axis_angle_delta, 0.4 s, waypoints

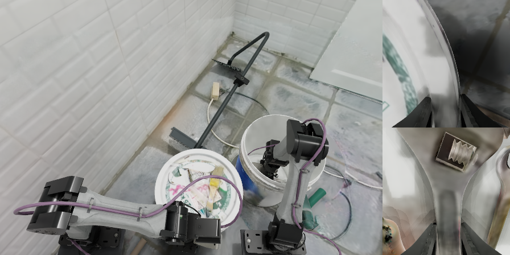R 305 -361 26, 4 -1 -100, 98 -22 4, 21. L 9 -31 289, 10 -18 -98, -98 15 -13, 24. Camera -108 -19 1077, 55 1 -84, 4 -100 2

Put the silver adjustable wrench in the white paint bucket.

right rotation: 0.65 -0.26 -0.71 0.4; gripper: 3.3
left position: 0.0 0.0 -0.1; rotation: 0.71 0.08 0.69 0.5; gripper: 0.0
